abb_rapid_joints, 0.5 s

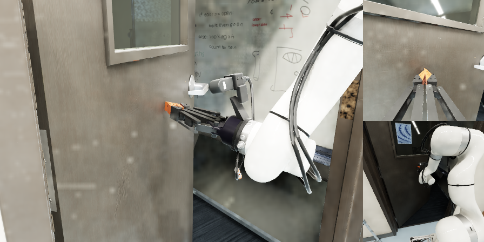R joints 7 -25 -51 -12 73 5, 775 162 446, 94 32 15, 32 -95 0, 5. Camera 105 586 634, 79 -55 -27, -57 -82 0
MoveAbsJ [7.2,-25.4,-51.1,-11.7,73.4,5.4], vmax, fine, tool0;
g_MoveTo 4.6;

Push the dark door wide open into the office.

MoveAbsJ [8.6,-32.2,-62.4,-15.1,68.7,7.7], vmax, fine, tool0;
g_MoveTo 5.4;
